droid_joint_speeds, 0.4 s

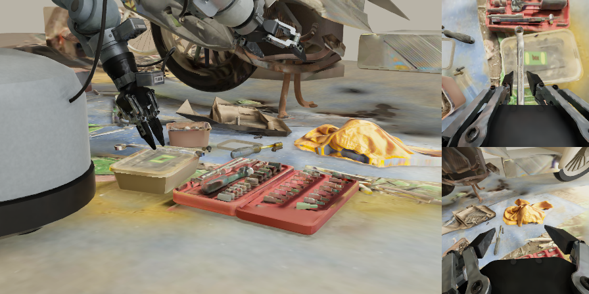R joints -90 65 21 116 21 -26 9, 426 -204 228, 82 13 -56, 16 -99 1, 101. L joints 32 -56 69 -101 -49 32 -23, 219 -56 59, 20 -45 -87, -91 -42 0, 28. Camera -250 -919 313, 57 78 -26, 81 -59 0

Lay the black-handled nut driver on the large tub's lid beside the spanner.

[0.12, 0.09, -0.12, -0.05, -0.01, -0.25, 0.09, 0.08, -0.04, 0.27, -0.02, -0.35, -0.02, 0.09, -0.04, 0.69]
